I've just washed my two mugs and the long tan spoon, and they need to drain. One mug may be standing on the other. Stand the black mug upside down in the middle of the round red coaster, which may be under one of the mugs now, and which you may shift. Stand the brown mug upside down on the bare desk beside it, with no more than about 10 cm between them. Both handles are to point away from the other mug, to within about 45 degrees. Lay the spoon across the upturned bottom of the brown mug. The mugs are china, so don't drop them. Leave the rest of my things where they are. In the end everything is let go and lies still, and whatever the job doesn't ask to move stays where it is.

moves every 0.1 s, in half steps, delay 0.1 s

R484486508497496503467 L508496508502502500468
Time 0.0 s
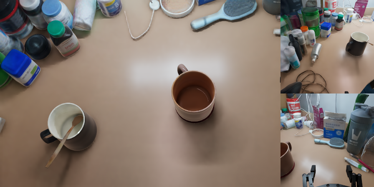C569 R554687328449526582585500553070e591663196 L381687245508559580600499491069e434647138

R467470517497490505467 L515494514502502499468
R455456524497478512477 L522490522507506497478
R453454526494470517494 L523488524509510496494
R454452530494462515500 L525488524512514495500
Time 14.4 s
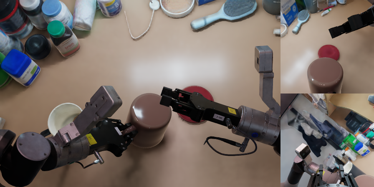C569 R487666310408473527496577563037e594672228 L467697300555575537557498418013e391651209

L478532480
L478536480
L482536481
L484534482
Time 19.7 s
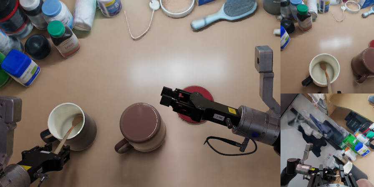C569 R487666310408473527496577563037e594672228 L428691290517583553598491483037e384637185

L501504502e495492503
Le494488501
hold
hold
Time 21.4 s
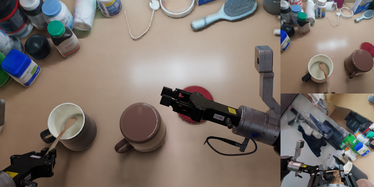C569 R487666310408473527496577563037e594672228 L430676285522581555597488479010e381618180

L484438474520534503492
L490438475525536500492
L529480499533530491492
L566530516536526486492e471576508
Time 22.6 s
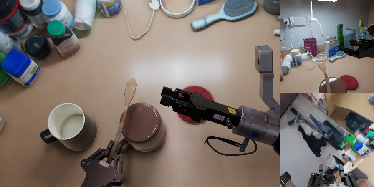C569 R487666310408473527496577563037e594672228 L465687291534519592594501465010e389643178

L531522507503492495492e543554492
L510510502
hold
hold
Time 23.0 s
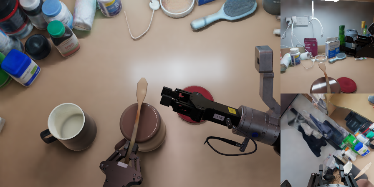C569 R487666310408473527496577563037e594672228 L469690291531517593595499468010e396653177

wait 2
L498512500500502502492
L499526498500504502492
L498530500
L500528500
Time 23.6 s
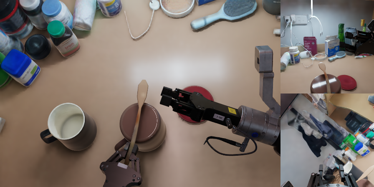C569 R487666310408473527496577563037e594672228 L469694291532518593594500467010e396653177

L500520500
L500516500
L502508500
hold
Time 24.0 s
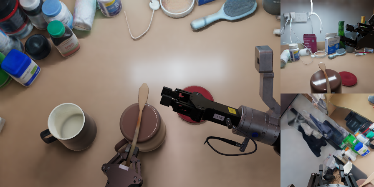C569 R487666310408473527496577563037e594672228 L468698291532518593594500467010e397655177

hold
hold
hold
L500500500502500500529
L500500500502500500529
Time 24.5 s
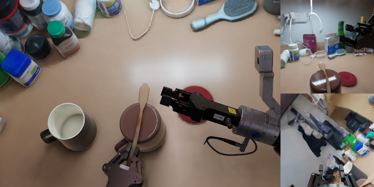C569 R487666310408473527496577563037e594672228 L469698291533517593594500467012e398655177

L500500500500500500523
L500500500500500500506
L500500502
L500500502
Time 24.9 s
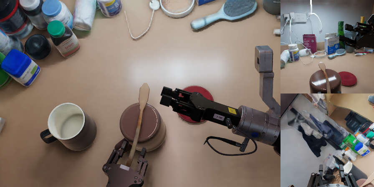C569 R487666310408473527496577563037e594672228 L469698291533517593594501467037e397654177

L492484484
L485468468
L468466472491506504500
L454470487481512510500
L439470504475520517500
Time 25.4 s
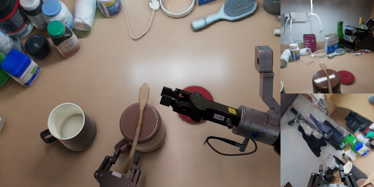C569 R487666310408473527496577563037e594672228 L465693286535523591593500464037e391645176

L435472515471524518500
L426474526468526521500
L427474530468526523500
L424472535470524524500
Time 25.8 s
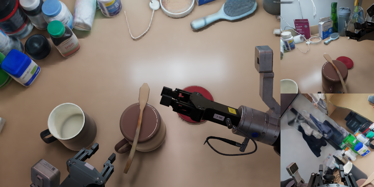C569 R487666310408473527496577563037e594672228 L452690288546549574585499448037e382628180

L423472537470524522500
L429476539474520516500
L437478541480516514500
L460502538488510507500
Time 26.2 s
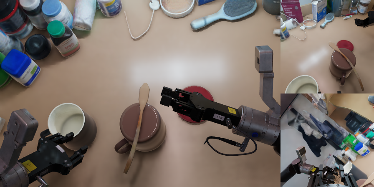C569 R487666310408473527496577563037e594672228 L437687293549572549574495433037e380628187

L481520537497504503500e510546535
L496520518e508532516
L503506505
hold
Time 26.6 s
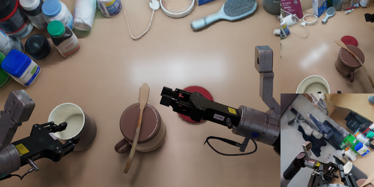C569 R487666310408473527496577563037e594672228 L435690298549573547573496431037e381634192

hold
L505520505498498500500
L510536511
L516546512
L516544512498498500500
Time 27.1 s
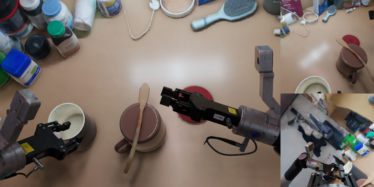C569 R487666310408473527496577563037e594672228 L436694299549574547573495432037e382636193

L514536510
L513528507
L507516504
L504506501
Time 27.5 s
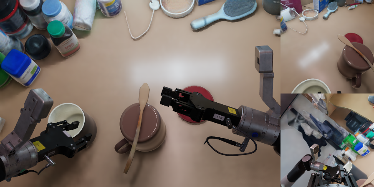C569 R487666310408473527496577563037e594672228 L438700301548574547574495433037e384640196

hold
hold
L500502500500500500463
L500502500500500500463
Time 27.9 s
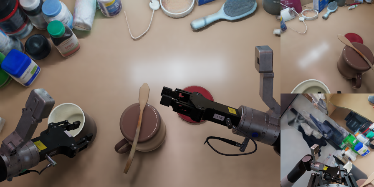C569 R487666310408473527496577563037e594672228 L438701302548574547574495433031e384641196

L500500500500500500476
L500500500500500500493
L500500500500500500494
L500500500500500500494
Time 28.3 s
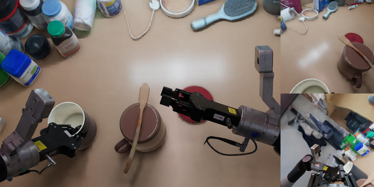C569 R487666310408473527496577563037e594672228 L438701302548574547574495433008e384641196

R508502500 L500474500
R516504500 L502450500
R522506501 L506430508501496486494
R526510502500502502500 L511424515502492474494
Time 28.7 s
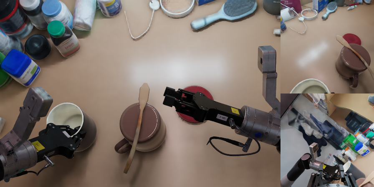C569 R489666310408473527496577563037e595672227 L439696301550574546574492434008e384640196

R531512501 L511434515500488465494
R533512502 L513442513498486456494
R533510502 L515446514497484452494
R531510501 L515446514497484452494e518532486
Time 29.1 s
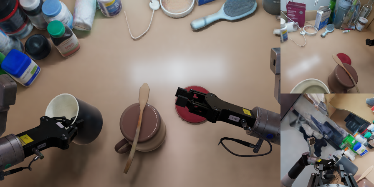C569 R495668310408472527495577563037e598670226 L442683303564558550574469441008e384640194

R526510502 L517446516499484452494e522538487
R522510501498502500500 L521446515497484450494
R512506501 L525450516497484452494
R504502501 L525450516497484452494
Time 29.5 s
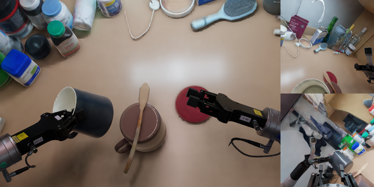C569 R500669310408472528496578563037e600668225 L447673306574536557565443450008e388647191

L529452517497486450494
L531454518499484451494
L535454519499484451494e554560490
L537456517497486450494e562562490
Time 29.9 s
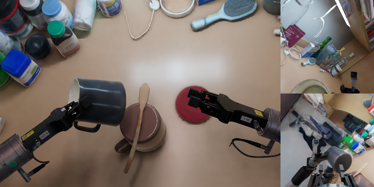C569 R500669310408472528496578563037e600668225 L453664310575508566544420460008e397657188

L541456518498486448494
L541458518498484448494
L541460518498484448494
L543462516497484450494
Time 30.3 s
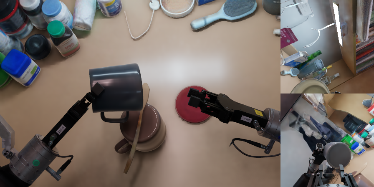C569 R500669310408472529496578563037e600668225 L461657314565485575517407467008e410668187

L545464517499486452494
L545464517499488452494
L545466517501490463494
L547466517500494475494
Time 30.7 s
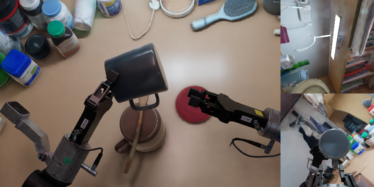C569 R500669310408472529496578563037e600668225 L469653317552470580494405469008e423675187

L529472509501498488494
L508478502503500495494e519506505
L498486501e510504502
L498488500
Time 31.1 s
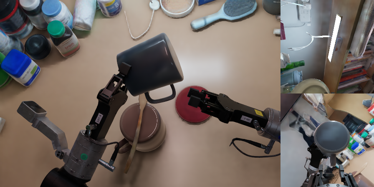C569 R500669310408472529496578563037e600668225 L474650319548467581487406470007e430677188

L498492500
L498490500
L498492500
L498492500
L500494500
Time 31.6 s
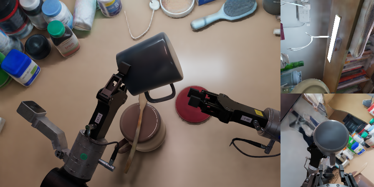C569 R500669310408472529496578563037e600668225 L474650319548467581487406469007e430677188

hold
hold
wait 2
R484496508502496499500
R467492517507494497500
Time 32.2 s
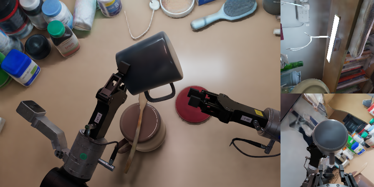C569 R499669310408472528496578563037e599669226 L474649319547466581486406469007e430677188

R457488518509494496500
R453486516507496497500
R460486511
R468490507
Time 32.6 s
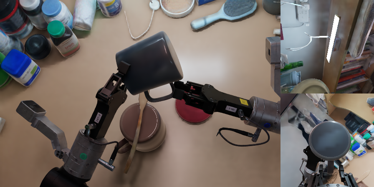C569 R491667314407473524496575566037e596671232 L474649319547466581486406469007e430677188

R483496502
R492498498
hold
hold
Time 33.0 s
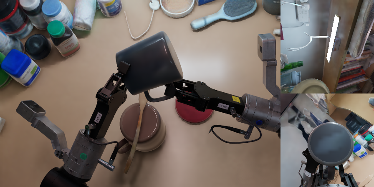C569 R489666314407473524496575567037e594672233 L474649319547466581486406469007e430677188

R498500500500500500463
R498500500500500500463
R499500498500498500475
R499500498500498500485
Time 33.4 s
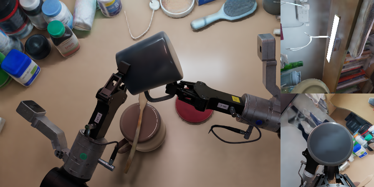C569 R489666314407473524496575566015e594672233 L474649319547466581486406469007e430677188

R499500498500500500485
R499500498500500500485
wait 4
L500502500500500500531
L500500500500500500531
L500502500500500500524
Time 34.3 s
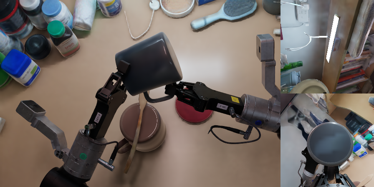C569 R489667314406474523496575566015e594672233 L474648319547465581486406468021e430677188

R503494505 L500506500500500500507
R516490518502498499490 L483514486
R531486532508496494490 L468520470
R529488544516490483490 L443526454
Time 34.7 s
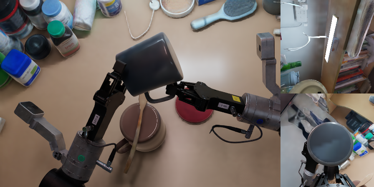C569 R490667315406475522495574567015e595672236 L472649317547464581486407467037e429677186

R518490543524484475490 L429524444
R514488546530480470490 L409522441
R511490548533478467490 L397516439
R516498547533478467490 L400512445
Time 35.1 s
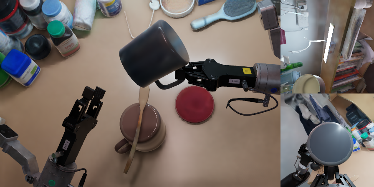C569 R494666323401490506499563578015e599666250 L456652306547464580485407467037e422671175

R523504542533478467490 L408510454e472464454
R529516532533478467490 L426510464e481474467
R531520524533478467490 L441508472
R531526516531478466490 L469506482
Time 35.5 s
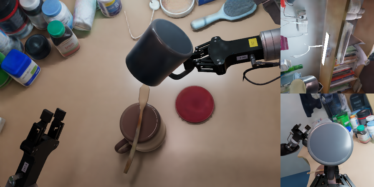C569 R498670328402516489497544590015e601657266 L439652298547464581486407467037e415665168

R530528511531478466490 L489506493
R529530507533478467490 L499504498
R530530503532478469490e513448534
R529528501530478468490e515446530
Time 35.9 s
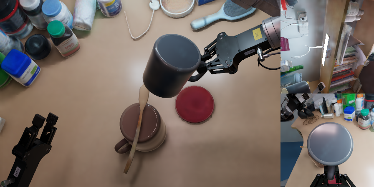C569 R504677328412542479489524596015e602649274 L436652296547465581486406468037e414663166

R531530499531478464490
R527526498532478469490
R526528496530478470490
R528530496522484476490e512464511
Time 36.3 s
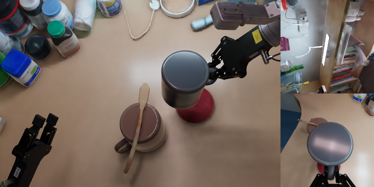C569 R510685327429567478476507597015e604641278 L436653296547465581486406468037e414663166

R528530496516488483490e515464506
R522518503509494490490
R507504504
R503498507
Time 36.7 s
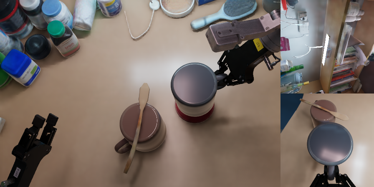C569 R514690326438576479469501595015e606636279 L436653296547465581486406468037e414663166

R503500507
R503498507
R501498504
hold
hold
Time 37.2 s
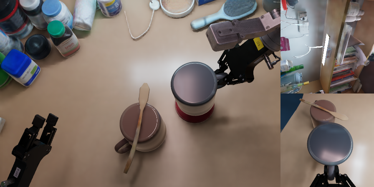C569 R514690326438576479469501595015e606636279 L436653296547465581486406468037e414663166

R501518504500504500490
R501534506500508502490
R500546502500508502490
R499548498500506502490
R499542496e500500500
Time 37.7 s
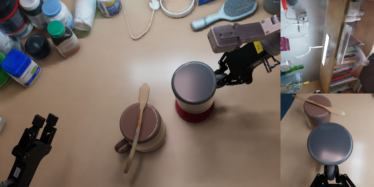C569 R514696328436575483474499597015e606637278 L436653296547465581486406468037e414663166

R501536496e499496504
R502524499
R501516502
R498510500
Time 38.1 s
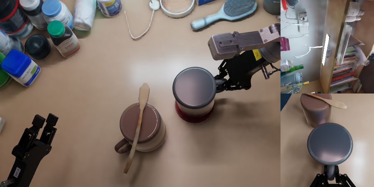C569 R514702328436575484475499597015e606638278 L436653296547465581486406468037e414663166

R499506498
R499502498
R499502498
R499502496
R499502496
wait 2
R500502498498500500522
R500500498498500500522
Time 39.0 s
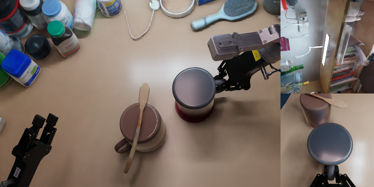C569 R514703328436575484475500597017e606638278 L436653296547465581486406468037e414663166

R500500500500500500519
R500500500500500500506
hold
hold
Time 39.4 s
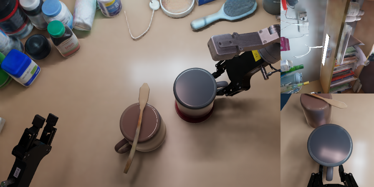C569 R514703328436575483475500597036e606638278 L436653296547465581486406468037e414663166

hold
R508480502
R518460504
R514434510
R506420508
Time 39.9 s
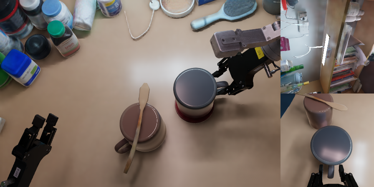C569 R515698327436575482474501597037e607636278 L436653296547465581486406468037e414663166

R493424504
R485438503
R489466502
R497486503e503486503
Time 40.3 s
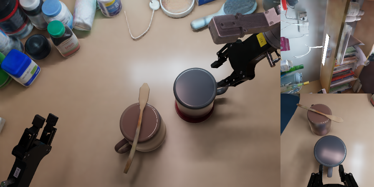C569 R514684327436575483474500597037e608632279 L436653296547465581486406468037e414663166

R501498504e504488501
R503500505
R503498503
R503500503
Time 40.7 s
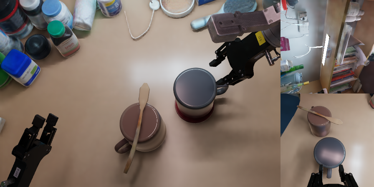C569 R513684327436575483474500597037e608631279 L436653296547465581486406468037e414663166

hold
hold
hold
hold
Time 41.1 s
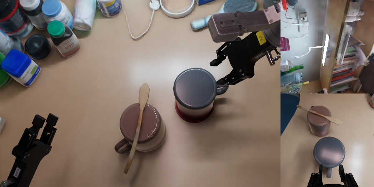C569 R514684327436575483474500597037e608631279 L436653296547465581486406468037e414663166

hold
hold
hold
hold
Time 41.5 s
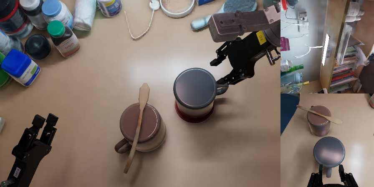C569 R514684327436575483474500597037e608631279 L436653296547465581486406468037e414663166

hold
hold
hold
hold
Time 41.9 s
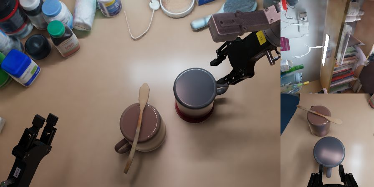C569 R514684327436575483474500597037e608631279 L436653296547465581486406468037e414663166

done
